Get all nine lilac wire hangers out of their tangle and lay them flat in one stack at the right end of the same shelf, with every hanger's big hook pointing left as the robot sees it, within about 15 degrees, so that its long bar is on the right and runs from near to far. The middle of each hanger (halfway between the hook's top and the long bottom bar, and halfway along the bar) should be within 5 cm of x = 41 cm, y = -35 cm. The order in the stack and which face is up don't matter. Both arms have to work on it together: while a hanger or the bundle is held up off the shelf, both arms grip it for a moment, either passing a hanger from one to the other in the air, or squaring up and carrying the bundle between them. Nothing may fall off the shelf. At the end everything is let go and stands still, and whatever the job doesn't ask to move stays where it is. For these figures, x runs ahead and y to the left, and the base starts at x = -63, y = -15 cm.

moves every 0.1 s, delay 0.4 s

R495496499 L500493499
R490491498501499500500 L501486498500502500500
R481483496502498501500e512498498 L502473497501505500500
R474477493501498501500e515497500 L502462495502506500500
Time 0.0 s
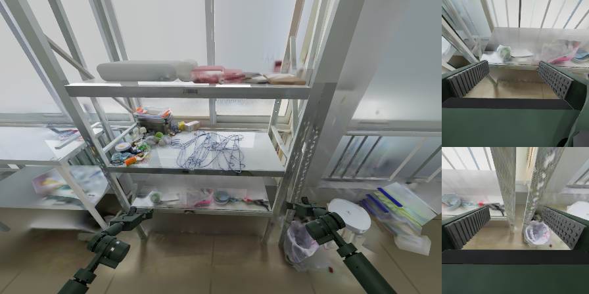C534 R610694390504570572600497497087e615643253 L392696379497563577600502502087e390646236 E500534

R468470492502497499500 L502451494502506499500
R461464492503496500500 L503445493502507499500
R458463491503496501500e499499505 L503441493503508500500
R458462491503496501500e501497509 L503441493502508500500
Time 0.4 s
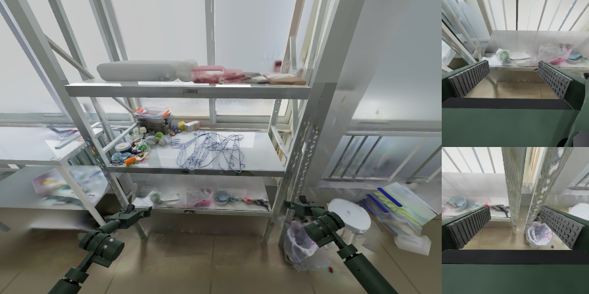C534 R604688388502569573600498499086e616643252 L392687378501563578600501498086e385645236 E500534

R460462491503496501500 L503442493502508500500
R458461491503496501500 L503440493503508500500
R458462491503496501500 L503441494503508499500
R458462491503496501500 L503441494503508499500
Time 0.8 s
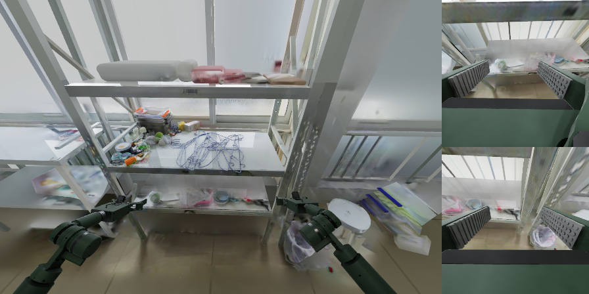C534 R587673384498566575600499504086e615642253 L394664374510561579599500487086e372641237 E500534

R458462491503497501500e485495520 L501449495502507500500
R458462492503496501500e484493522 L501456496502506501500
R459462492503496500500 L501468497502504500500
R458461491503496501500 L500479498
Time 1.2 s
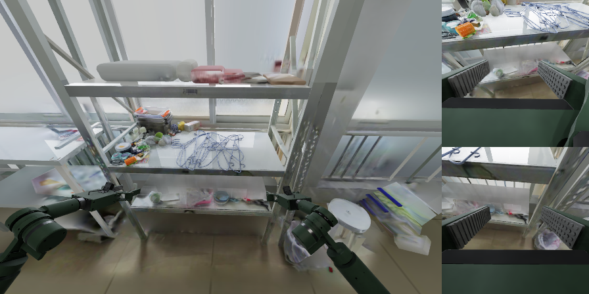C534 R570657380493563577599499510086e609642258 L396639371521558579597499475086e359634245 E500534

R457461491503496501500 L500490499
R458462491503496501500 L500497501
R463466492502497501500
R469472494502497501500
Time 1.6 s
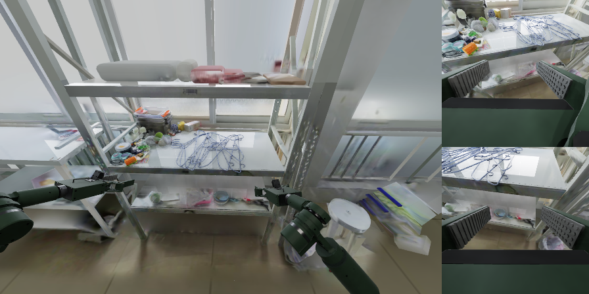C534 R554643376489560579599499514086e601640265 L396624369527556578595500468086e351627251 E500534

R479480496502498501500e489491511
R487487497
R493493499
R498498500
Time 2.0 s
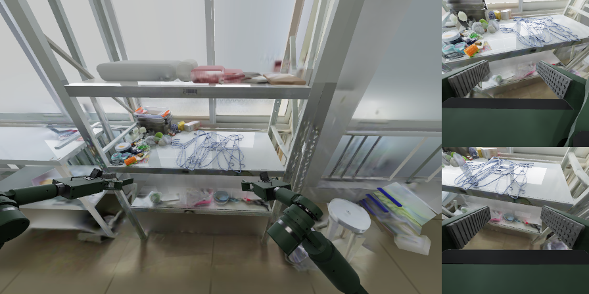C534 R536626371484557580598500520086e588634273 L396621369527556578595500468086e350626253 E500534

hold
hold
B505499501
B510498500
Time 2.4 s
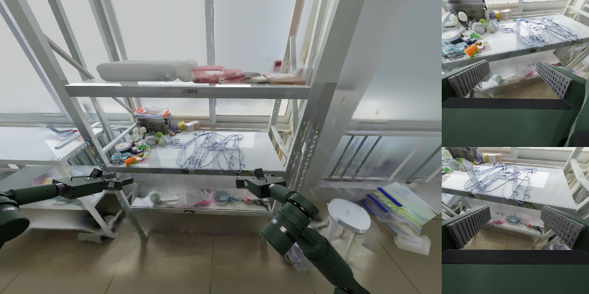C534 R531621370482556581598500521086e584632276 L396621369527556578595500468086e350626253 E500534

B515497500
B518496500
B519495499
B519495499
B519495499
B519495499
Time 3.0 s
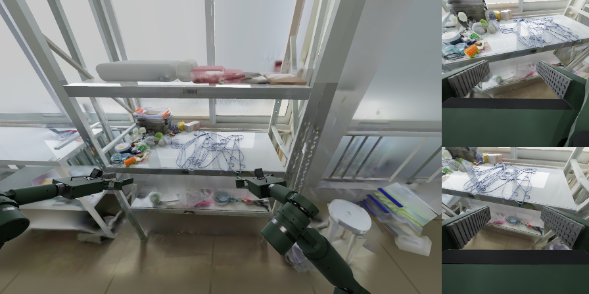C534 R533623375483556581598500521086e586634280 L399623374528556578594500467086e352628258 E500534

B519495499
B519495499
B519495499
B519495499
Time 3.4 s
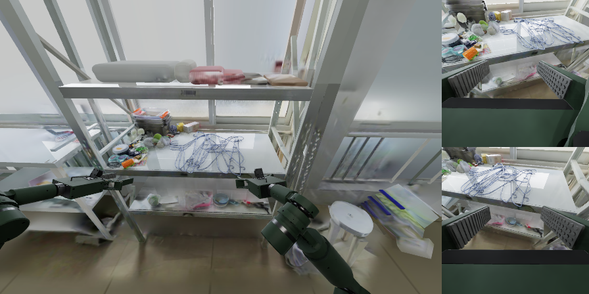C534 R532622373482556581598500522086e586632279 L397622371527556578595500468086e352626254 E500534

B519496499
B519496499
B519496499
B519495499
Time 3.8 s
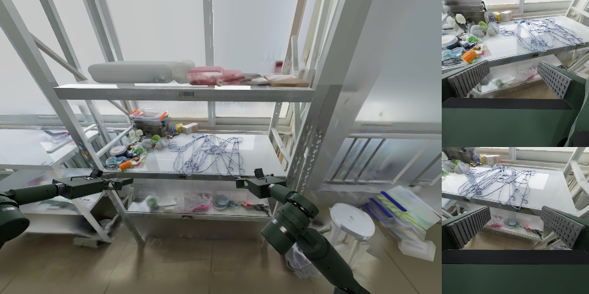C534 R530622373483556581598500520086e583633277 L396622373528556578594500466086e348627257 E500534

B519495499
B519495499
B519495499
B519495499
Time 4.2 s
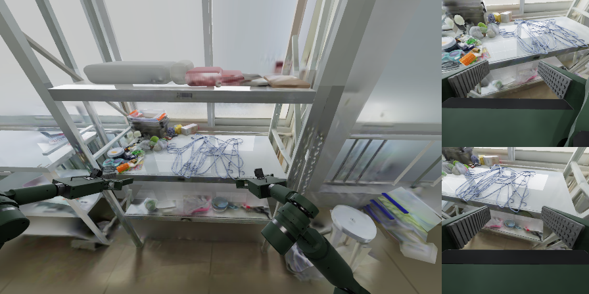C533 R530624373483556581598500521086e583635278 L395624372527556578595500467086e349629256 E500534

B519495499
B519495499
B519495499
B519495499
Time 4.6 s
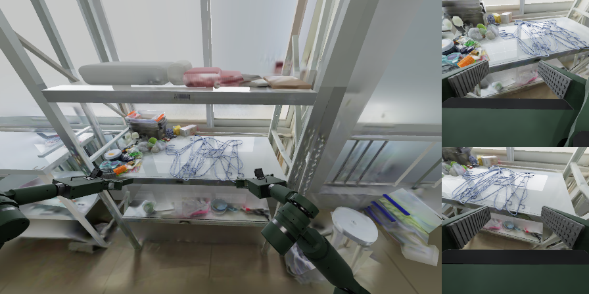C533 R528623370483556581598500521086e581634276 L393623369527556578595500467086e347628253 E500534

B519495499
B519495499
B519496499
B519496499
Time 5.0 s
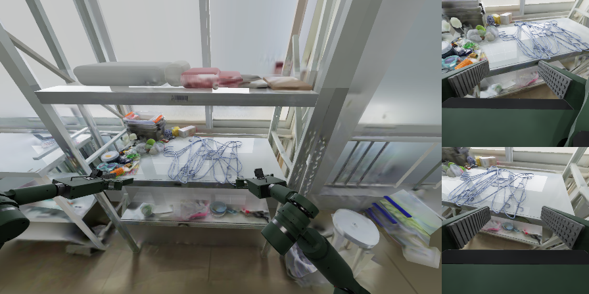C533 R528621375482556581598500521086e582632280 L394621374527556578595500467086e348626258 E500534

B519496499
B519495499
B519495499
B519495499
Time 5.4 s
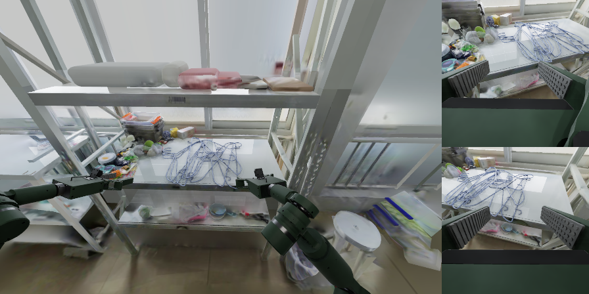C533 R527621372482556581598500521086e581631277 L393621370527556578595500467086e346625254 E500534

B519495499
B519495499
B519495499
B519495499
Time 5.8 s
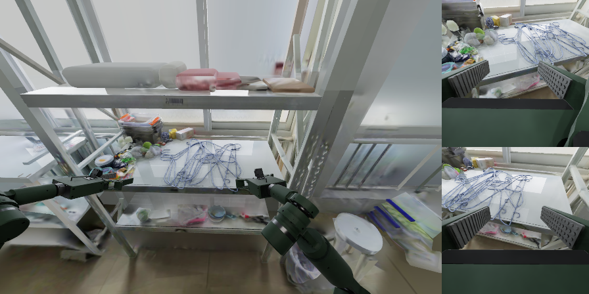C534 R528621372484556581598500519086e580632276 L393621373528556578594500466086e345626258 E500534

B519495499
B519495499
B519495499
B519495499
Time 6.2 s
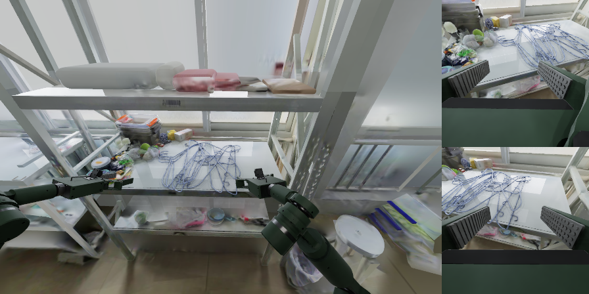C533 R531619373483556581598500520086e584630277 L396619372528556578594500467086e349624257 E500534

B519496499
B519496499
B519496499
B519495499
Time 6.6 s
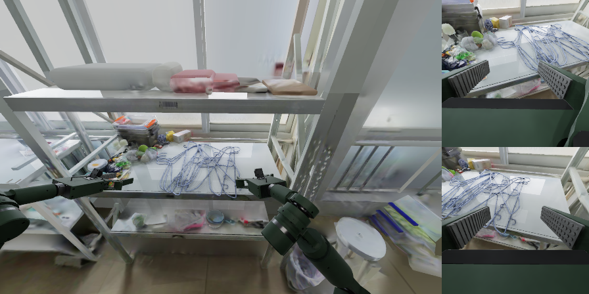C534 R527624369483556581598500520086e580635273 L393624368528556578594500467086e345629253 E500534

B519495499
B519495499
B519495499
B519495499
